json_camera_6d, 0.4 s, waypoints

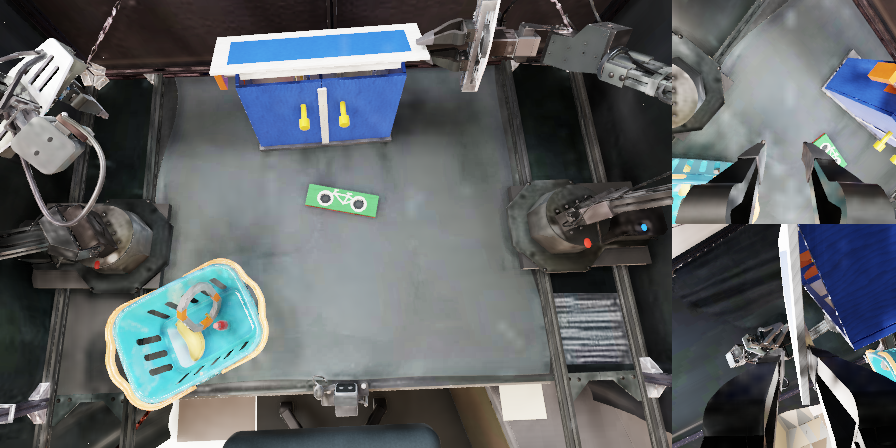R 145 -298 631, -99 -5 10, 5 64 77, 13. L -344 -144 529, 20 7 98, 69 -72 -9, 27. Camera 814, -1 -25 -97
{"right": {"position": [0.145, -0.298, 0.631], "rotation": [0.104, -0.768, 0.631, 0.048, 0.638, 0.769], "gripper": 0.013}, "left": {"position": [-0.344, -0.144, 0.529], "rotation": [-0.692, -0.695, 0.194, 0.693, -0.715, -0.091], "gripper": 0.027}}

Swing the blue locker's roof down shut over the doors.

{"right": {"position": [0.146, -0.282, 0.654], "rotation": [0.094, -0.927, 0.363, 0.013, 0.366, 0.931], "gripper": 0.013}, "left": {"position": [-0.344, -0.144, 0.529], "rotation": [-0.692, -0.696, 0.193, 0.693, -0.715, -0.090], "gripper": 0.027}}
